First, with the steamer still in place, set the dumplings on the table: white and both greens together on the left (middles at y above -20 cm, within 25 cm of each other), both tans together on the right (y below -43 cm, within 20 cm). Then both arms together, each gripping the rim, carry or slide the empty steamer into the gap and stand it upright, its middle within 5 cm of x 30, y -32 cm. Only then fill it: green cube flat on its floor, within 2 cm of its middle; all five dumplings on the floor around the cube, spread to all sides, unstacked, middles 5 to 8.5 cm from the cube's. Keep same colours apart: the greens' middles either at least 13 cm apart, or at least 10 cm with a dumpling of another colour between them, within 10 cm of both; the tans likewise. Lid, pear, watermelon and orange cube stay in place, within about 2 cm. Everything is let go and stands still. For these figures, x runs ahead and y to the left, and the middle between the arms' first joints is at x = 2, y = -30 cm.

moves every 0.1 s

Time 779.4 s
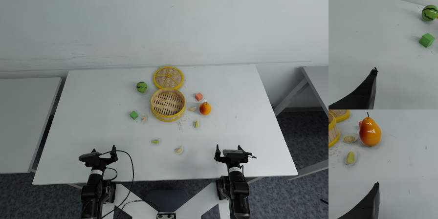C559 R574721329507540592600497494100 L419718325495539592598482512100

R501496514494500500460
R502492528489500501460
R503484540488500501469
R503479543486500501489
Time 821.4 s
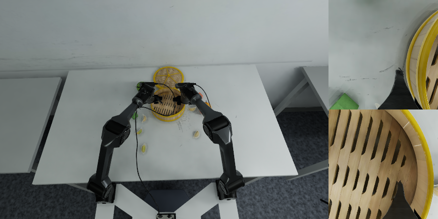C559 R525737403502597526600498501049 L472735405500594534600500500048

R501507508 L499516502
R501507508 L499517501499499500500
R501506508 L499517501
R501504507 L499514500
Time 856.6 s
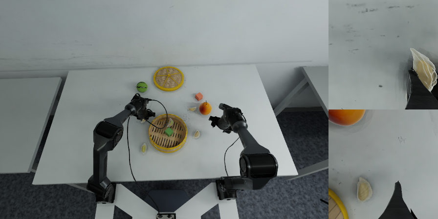C559 R568726356500598518588509453053 L462748381500600509600501496019

L500499500500500500490
L500499500500500500492
L500499500500500500492
L500499500500500500495
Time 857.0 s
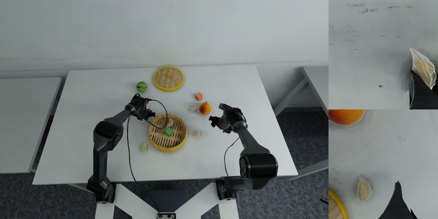C559 R568726356500598518588509453053 L462748381500600509600501496016

L501486500500501500495
L501473500500503500505
L504462496500509500500
L506457493500513500500
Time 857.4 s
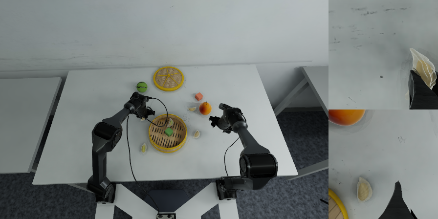C559 R568726356500598518588509453053 L462741381500600508600501491016

L510461487500516500500
L514465482500518500500
L519472475500519499500
L522476471500519499500
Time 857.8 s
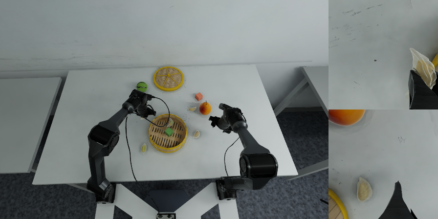C559 R568726356500598518588509453053 L466730376502600509596501472016

L523484467500518500500
L523491464499518500500
L523497463499518500500
L522499464499518500500
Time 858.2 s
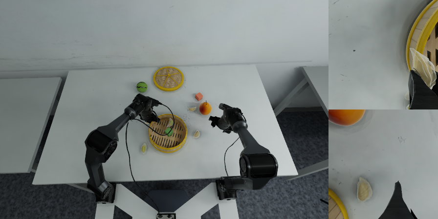C559 R568726356500598518588509453053 L473726365503600507588501453016

L523502464499518500500
L524504466500518499500
L524509467501518499500
L524513468501518499500
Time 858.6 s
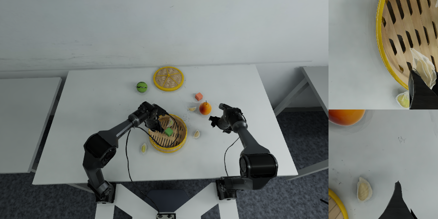C559 R568726356500598518588509453053 L480728354504600505577500436016

L517510479501512499500
L513513484501511499500
L511515487502510498500
L511517486502511498500
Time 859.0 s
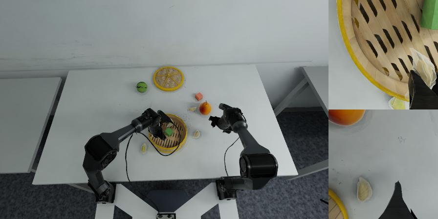C559 R568726356500598518588509453053 L483733348505600505569500427016

L509512490501508498500
L507511494501505499500
L505511497501503499500
L504513497
